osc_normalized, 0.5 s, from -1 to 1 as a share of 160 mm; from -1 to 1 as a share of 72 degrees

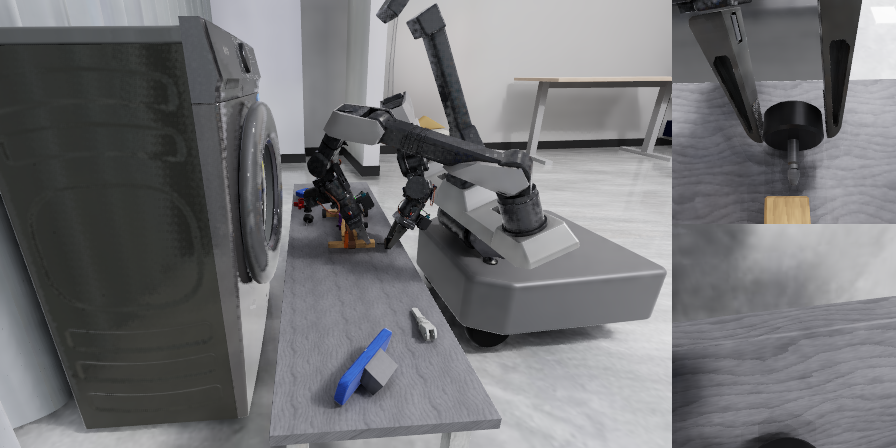R 181 96 327, 53 11 -84, 8 98 18, 33. L 245 87 337, -49 5 -87, 9 100 1, 17. Camera 451 1023 770, -12 -92 -37, -99 13 -1

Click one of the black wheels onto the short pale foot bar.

[0.005, -0.010, 0.000, 0.006, 0.007, 0.005, 1.00, -0.003, 0.003, -0.007, 0.007, -0.001, 0.000, 1.00]
